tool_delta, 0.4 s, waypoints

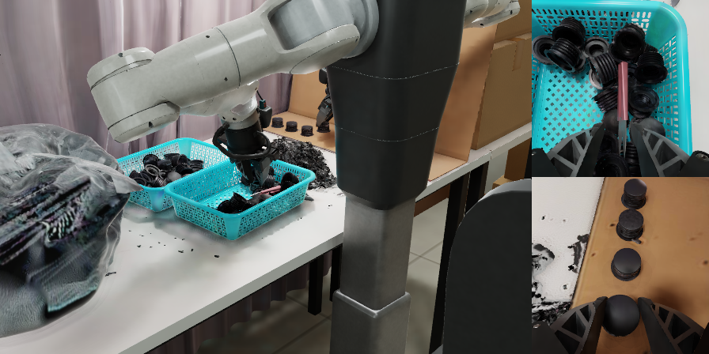R 163 574 1721, -41 86 29, 56 0 83, 31. L -18 544 1256, 21 94 28, 79 1 -62, 26. Camera 626, 0 39 92, 100 -1 0

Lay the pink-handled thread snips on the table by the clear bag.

R494499511500500500469 L500505518499502500499
